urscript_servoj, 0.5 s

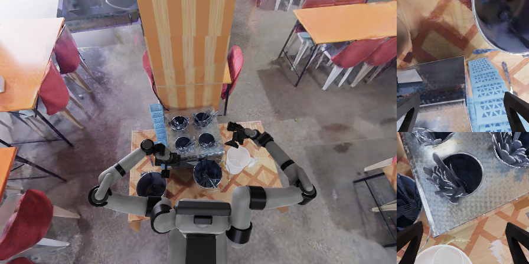R joints -45 72 -43 -115 39 19 -52, 465 -144 332, 17 69 -70, 98 -20 5, 89. L joints 51 114 81 -133 13 -49 -82, 307 188 268, 1 1 -100, -2 100 1, 89. Camera -121 23 1398, 50 0 -87, 4 -100 2
servoj([-0.7922, 1.2554, -0.7422, -2.0023, 0.6801, 0.3317, -0.9108]) # right
rq_move(4) # right
servoj([0.8825, 1.9956, 1.4076, -2.3258, 0.2299, -0.8508, -1.4300]) # left
rq_move(3) # left

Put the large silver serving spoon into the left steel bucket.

servoj([-0.7875, 1.2962, -0.7391, -2.0057, 0.7046, 0.3135, -0.8971]) # right
rq_move(0) # right
rq_move(1) # left
